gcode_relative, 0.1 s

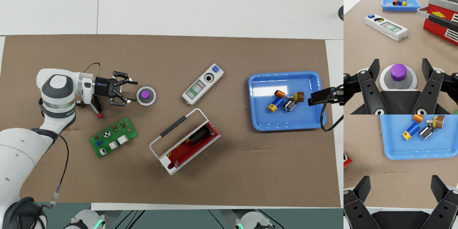R 537 -446 336, -6 2 -100, 1 -100 -2, 87. L 623 149 94, -5 -93 -36, -100 4 4, 72. Camera 440 -9 867, 11 1 -99, 1 -100 0

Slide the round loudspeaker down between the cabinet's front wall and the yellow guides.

T2 G91 G1 X0.4 Y-1.6 Z-1.1 A-0.4 B-0.4 C-0.4 S71.6
